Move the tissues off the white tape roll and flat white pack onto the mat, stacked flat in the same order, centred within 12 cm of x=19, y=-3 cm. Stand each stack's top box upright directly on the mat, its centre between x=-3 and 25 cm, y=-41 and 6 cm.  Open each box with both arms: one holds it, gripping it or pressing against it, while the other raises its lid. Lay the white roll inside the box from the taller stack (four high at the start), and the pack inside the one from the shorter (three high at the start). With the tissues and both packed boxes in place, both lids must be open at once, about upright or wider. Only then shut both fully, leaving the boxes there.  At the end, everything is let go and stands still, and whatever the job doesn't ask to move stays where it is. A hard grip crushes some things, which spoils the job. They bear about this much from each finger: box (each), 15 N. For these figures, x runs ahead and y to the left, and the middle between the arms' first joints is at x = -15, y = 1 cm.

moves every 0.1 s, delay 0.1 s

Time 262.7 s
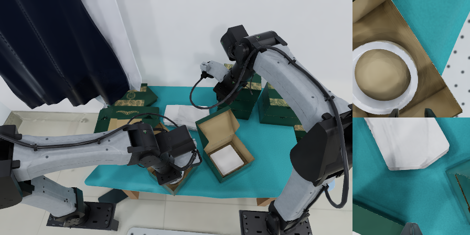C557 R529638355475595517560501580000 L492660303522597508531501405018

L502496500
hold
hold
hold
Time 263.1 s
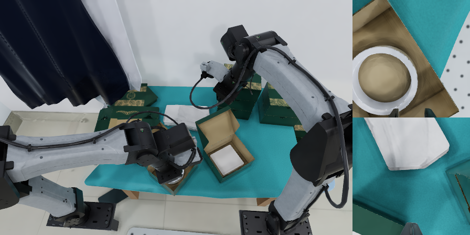C557 R529638355475595517560501580000 L493658303524597508531501405018

L504488506501502496483
L508476511502503492483
L504466517504505488500
L497461521504507486500
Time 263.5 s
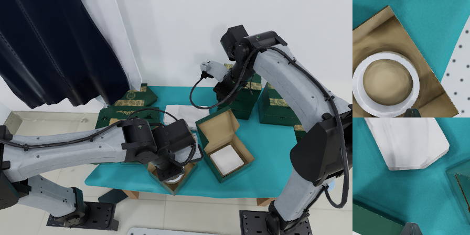C557 R529638355475595517560501580000 L494654305528595510531500405000

L493464520504508487500
L487470520504509487500
L480476519504510487500
L476480518504511487500
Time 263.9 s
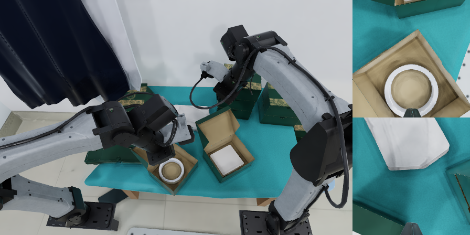C557 R529638355475595517560501580000 L491641314543589514529501404000

L470490514503512489500
L468499512501512490500
L468503510501512490500
R494509502 L468505509501513488500
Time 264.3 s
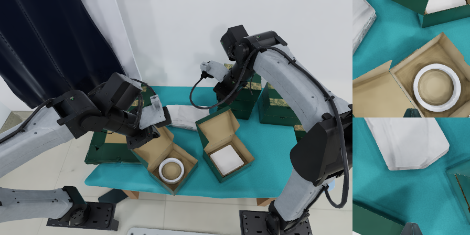C557 R529638355475595517560501580000 L480634323556582517526502404000

R488517505 L468506508501513487500
R485525505 L470508507501513486500
R480538503497499499500 L473512505501514485500
R476546504495499498500 L474515503502514484500
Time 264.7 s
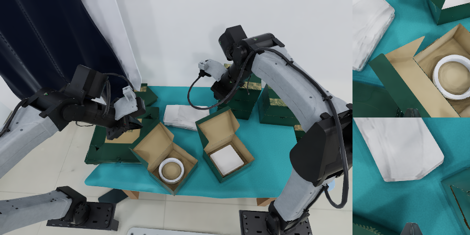C557 R526639358473594522561499580000 L466633330566574517524501403000

R475552504494500497500 L476517503502514483500
R480550496494500497500 L483527503502513479500
R485545488495501497500 L489537503502513476500
R492532488495501497500 L497529498501511480500
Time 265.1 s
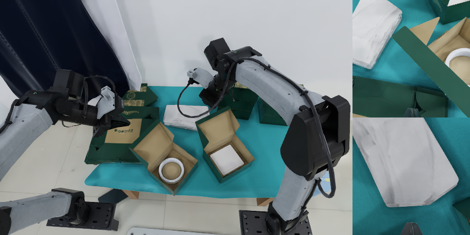C557 R518650360473594521560499580000 L456638335577562515518501402000

R500519485496501497500 L511527493502509481500
R505510485497501498500 L521528492503507481500
R506507483 L522534486496505483500
R507496482 L526535480490504485500
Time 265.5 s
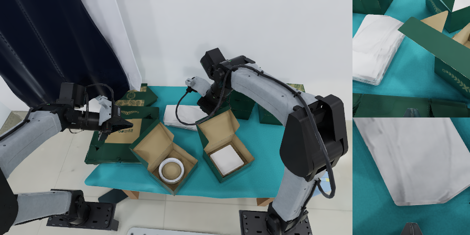C557 R518656357475595517560502580000 L458647338587547516512510401000

R509492479 L529533479488503486500
R511491478 L525521475485502490500
R512491477 L519511472481501495500
R512492477 L516501474485500497500
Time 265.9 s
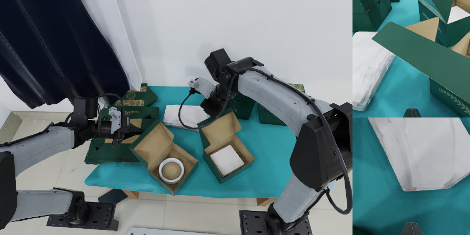C557 R520652352474595519561501580000 L466653335592537513510510401000

R512493477 L515495477491500498500
R514494474 L515499478491499499500
R515495472499499499500 L515503478492499501500
R517498468500499500500 L519506475491498505500
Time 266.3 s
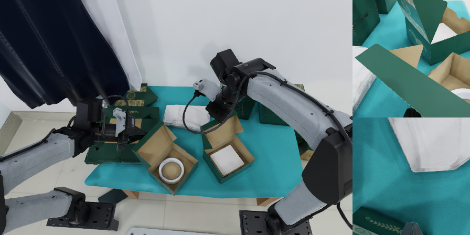C557 R524647345474595519561501580000 L473648329594534510508506401000

R519500465501499502500 L522508474492498509500
R519506463501499503500 L524511475492497513500
R517511464502498504500 L524512479493495516500
R516517466502498505500 L526510486497494517500
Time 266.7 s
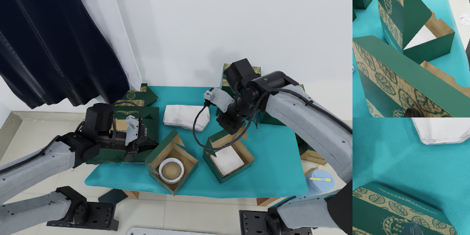C557 R530646334472594522562500579000 L481648318590543504504500400000

R516521467502497505500 L526507491500493516500
R517524470502497505500 L523516493500493517500
R517526472502497506500 L521528494499493518500
R514530473502497506500 L517537495498493519500
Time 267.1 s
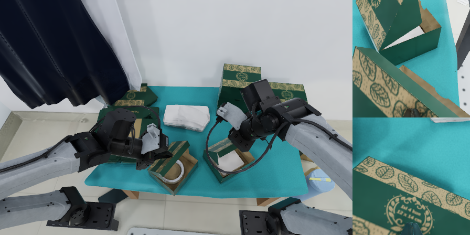C557 R537651325468591527562499578000 L491650311582557504504500400000

R510533474502496506500 L514539496498494519500
R504525481500495505500 L507529500499495514500
R501525485499496504500 L504525502500496508500
R500525489500496503500 L503522502501496504500
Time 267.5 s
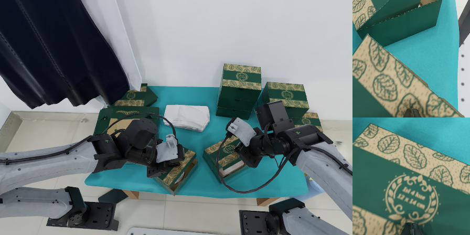C557 R541658319463588531562499578000 L495659309571570505507499400000

R501528487499497502500 L503524499500498504500
R501521489498497502500 L498525497498498505500
R500518492498497501500 L495528495497499505500
R499517494499497501500 L494528493497499505500
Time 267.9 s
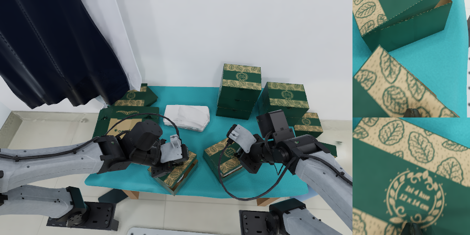C557 R542663317461587531562500579000 L498661310572569508509502400000

R499518493498497501500 L493530490497500506500
R499516493498498501500 L492527491497500506500
R499515494 L492526492497500505500
R499515494 L493526492498499505500
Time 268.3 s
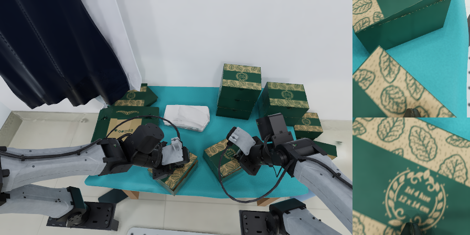C557 R542667316460586531561499579000 L498663309572569508509502400000

R499516493498498500500 L492528490497500505500
R499517494498498500500 L492528490497500505500
R499514494497498500500 L491525492497499505500
R499512493497498500500 L491523493497499505500
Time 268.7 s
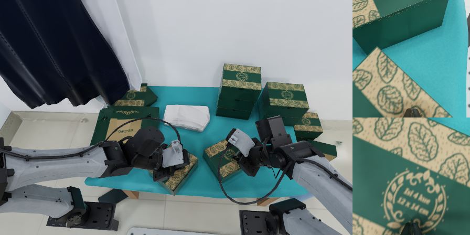C557 R542669317460586532561499579000 L499665308572569508509502400000

R499511493497498500500 L491520494498500505500
R499510493497498500500 L492520494498500505500
R499510494497498500500 L492520494498500505500
R499510494497498500500 L492520494498500505500
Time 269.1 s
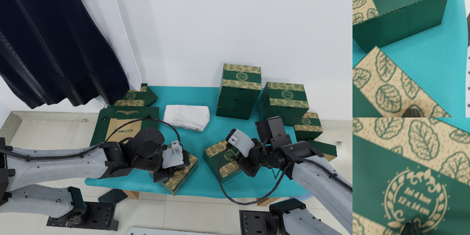C557 R542669316460586532561499579000 L499666308571570508510502400000

R499508495 L493516496498500504500
R499507494 L496508498
R500507495 L496507498
R500507495 L496507498
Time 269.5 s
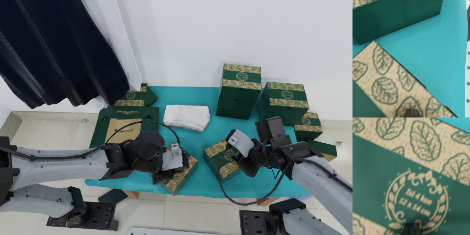C557 R542670316460586532560499580000 L498669307570571507509501400000

R500506495 L496507498
R500505495 L496507498
R501497495498500500540 L496498498499500502540
R501489495498500500540 L495490498499500502540
R503477494498500500540 L492477501500499502540
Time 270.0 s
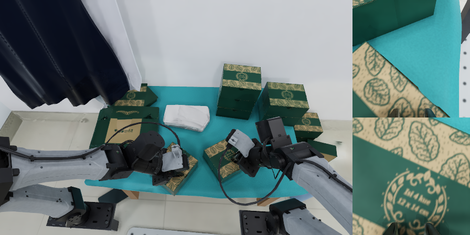C557 R542670316460586532561499579029 L498669305570571504507499400028

R504466495499499500521 L491464508502497501521
R509456503504507501511 L487454515503491499511
R514450510509514502500 L487443522504486496500
R520455509508519502500 L485441529505483495500
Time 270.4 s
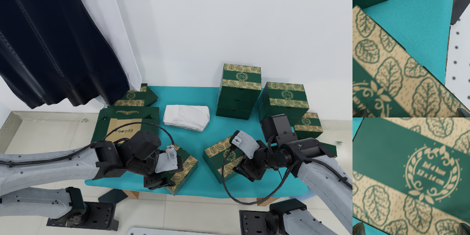C557 R544664311461588526562504578060 L490666303561579503511496401060

R524462509507521501500 L481446532505481495500
R523468508505519500500 L482456531504483496500
R524471507505518500500 L479461531504483496500
R527471507506518500500 L476463533504484496500
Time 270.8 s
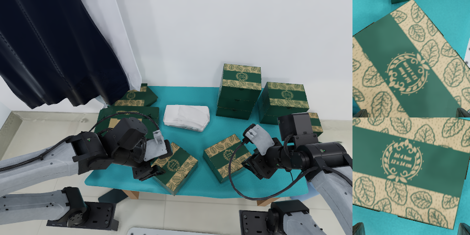C557 R551656311466587536576503565060 L481657310557581514529497404060

R528472507506518500500 L474463532504484496500
R528472506506517499500 L474464533505485496500
R528474505505516500500 L473465533505486497500
R529474504506515499500 L472467532505487498500
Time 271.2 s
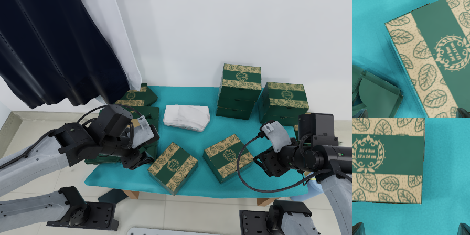C557 R560651312474586544588502548060 L470653319551583523546496412060

R529474504506514499500 L472467532506488498500
R530474504507513499500 L472467531507489498500
R529475504506512499500 L474468529507490498500
R532475504506513499500 L475468527506491499500
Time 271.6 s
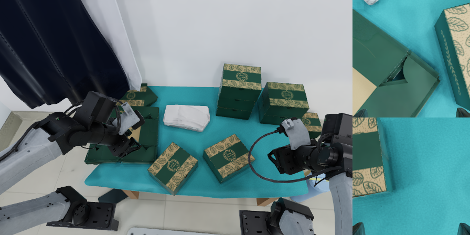C557 R571647312483585550595501530060 L459650328543585530562496421060

R536475504505515499500 L476468526506492499500
R527478503505511499500 L485472521506495499500
R525478503505510498500 L494477513506499498500
R524478502505510498500 L500480508505501498500
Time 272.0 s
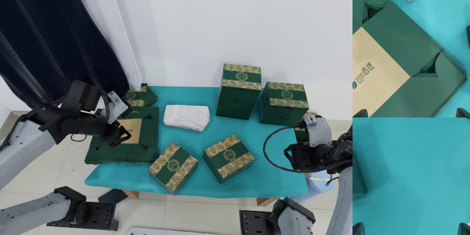C557 R582644312492584554599501513060 L451646334538586535570498429060

R525478503504511498500 L501481507505501498500
R519480503504508498500 L502481507505501497500
R516481503504507498500 L502481507506501497500
R515480503504507498500 L502481507506501497500
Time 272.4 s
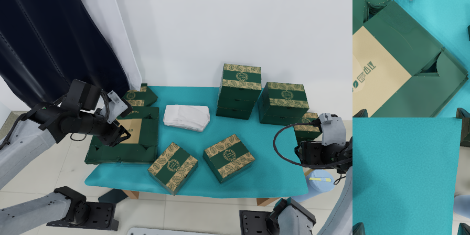C557 R589642312498584555600502501060 L450646334538586535570498429060

R514480503504506498500 L502484505505502498500
R513481503503506498500 L501489502503502498500
R512482503503506498500 L501493500
R512482503503506498500 L501496499
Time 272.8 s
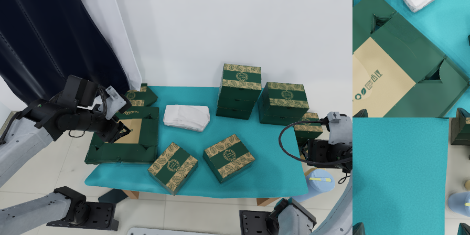C557 R592641312501583555600502496060 L451642336539584538569500428060

R513482503503507498500 L501497499
R512482503503506498500
R510483502503505497500
R507484502503503497500
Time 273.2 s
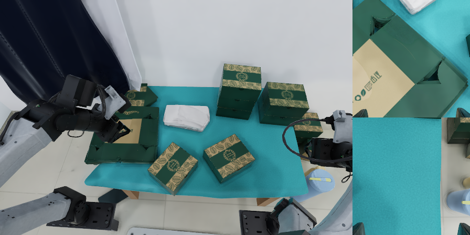C557 R594640312502583555600503492060 L451641335540583538569500427060

R506484502503503497500
R506484503503502497500
R506484503503502497500
R504489502502502498500
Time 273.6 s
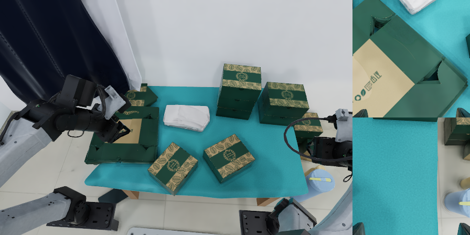C557 R595638312504582557600501491060 L451641335540583538569500427060

R502495500
R501498499
hold
hold
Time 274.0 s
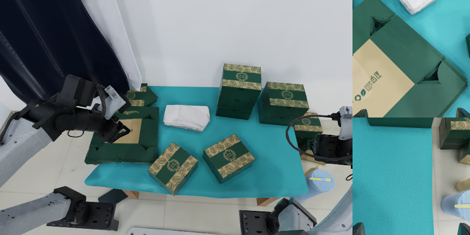C557 R596636312506581558599500489060 L451641335540583538569500427060

hold
hold
hold
hold
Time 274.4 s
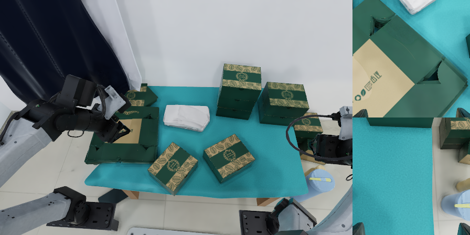C557 R596636312506581558599500489060 L451641335540583538569500427060

hold
hold
hold
hold
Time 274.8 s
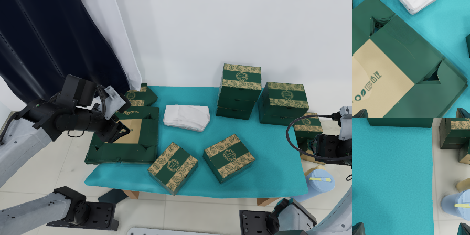C557 R596636312506582558599500489060 L451641335540583538569500427060

hold
hold
hold
hold
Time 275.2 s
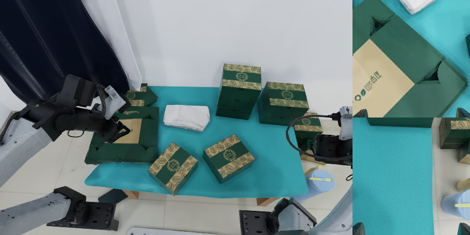C557 R596636312506582558599500489060 L451641335540583538569500427060

done
